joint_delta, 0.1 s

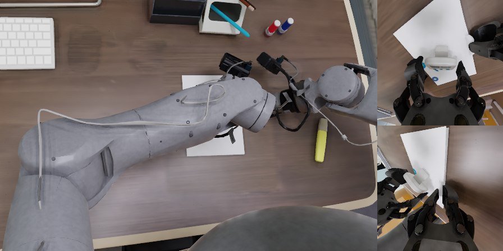R joints -9 -39 -30 -84 45 -3 31, 360 -157 21, 2 64 -77, -2 -77 -64, 8. L joints 33 -87 -6 -77 34 44 -67, 358 -75 37, 19 -10 -98, -48 -88 0, 75. Camera 155 186 850, 20 -23 -95, -9 -97 21

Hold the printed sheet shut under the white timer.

R500500500500500500500492 L499498501503500495497515
